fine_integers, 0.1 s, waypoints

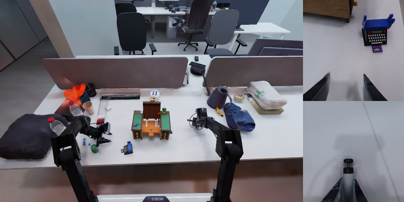R 520 -344 15, 53 -15 -84, -27 -96 0, 14. L 374 291 68, 6 -71 -70, -99 -10 3, 49. Camera -57 29 865, 69 -2 -72, -2 -100 1
51977,-34409,1466,29137,-3991,8678,1434,37391,29127,6771,18573,-16557,7531,4867

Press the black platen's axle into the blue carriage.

51263,-34099,4968,29093,-4020,8761,0,37413,29163,6751,18550,-16516,7463,4954
